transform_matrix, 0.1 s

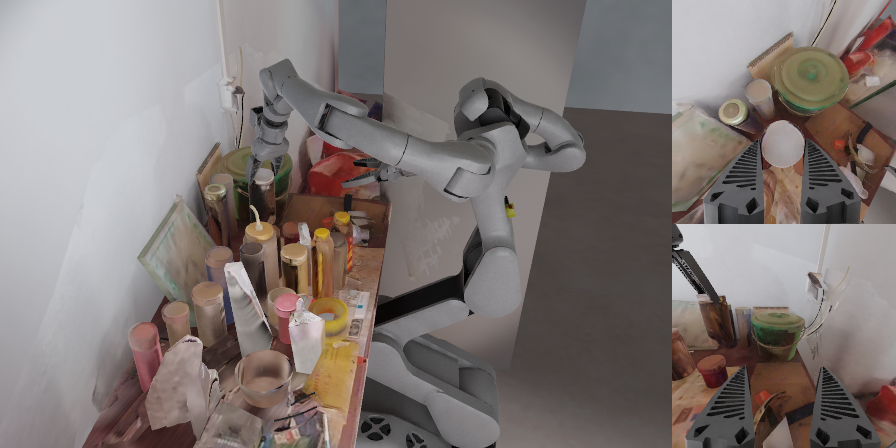R 350 -317 179, 92 -17 -36, -16 -98 7, 119. L 587 -114 268, 27 -29 -92, -73 -69 0, 75. Camera 124 1501 1234, 12 -82 -56, -99 -15 0
right matrix: 0.369 -0.160 0.915 0.350 0.003 -0.985 -0.173 -0.317 0.929 0.067 -0.363 0.179; gripper: 0.119
left matrix: 0.629 -0.728 0.273 0.587 -0.668 -0.685 -0.291 -0.114 0.399 0.001 -0.917 0.268; gripper: 0.075

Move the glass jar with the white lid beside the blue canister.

right matrix: 0.370 -0.159 0.915 0.350 0.003 -0.985 -0.173 -0.317 0.929 0.066 -0.364 0.179
left matrix: 0.632 -0.729 0.263 0.600 -0.666 -0.684 -0.297 -0.118 0.396 0.012 -0.918 0.251; gripper: 0.070
